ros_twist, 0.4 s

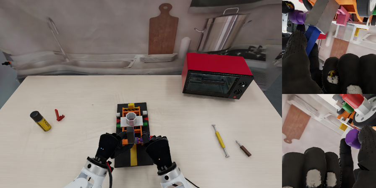R 391 -31 98, 60 48 -64, -70 -7 -71, 20, tips -2 -137 192, 3 -170 186, -4 -127 90, 6 -125 86, 10 -127 69. L 370 28 136, 27 -84 -46, 92 8 38, 10, tips -15 149 186, -14 161 176, -11 134 94, -1 132 79, 10 126 67. Camera 93 -15 699, 68 1 -73, 0 -100 -2

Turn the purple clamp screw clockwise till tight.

right_twist: {linear: {x: 0.001, y: 0.004, z: -0.001}, angular: {x: 0.04, y: 0.00, z: 0.02}}
right_gripper: {position: 0.000}
right_thumb: {thumb_x: 0.000, thumb_y: 0.000, thumb_z: 0.000}
right_index: {index_x: 0.000, index_y: 0.000, index_z: 0.000}
right_middle: {middle_x: 0.000, middle_y: 0.000, middle_z: 0.000}
right_ring: {ring_x: 0.000, ring_y: 0.000, ring_z: 0.000}
right_little: {little_x: 0.000, little_y: 0.000, little_z: 0.000}
left_twist: {linear: {x: 0.001, y: 0.002, z: -0.001}, angular: {x: 0.00, y: 0.01, z: 0.00}}
left_gripper: {position: 0.000}
left_thumb: {thumb_x: 0.000, thumb_y: 0.000, thumb_z: 0.000}
left_index: {index_x: 0.000, index_y: 0.000, index_z: 0.000}
left_middle: {middle_x: 0.000, middle_y: 0.000, middle_z: 0.000}
left_ring: {ring_x: 0.000, ring_y: 0.000, ring_z: 0.000}
left_little: {little_x: 0.000, little_y: 0.000, little_z: 0.000}
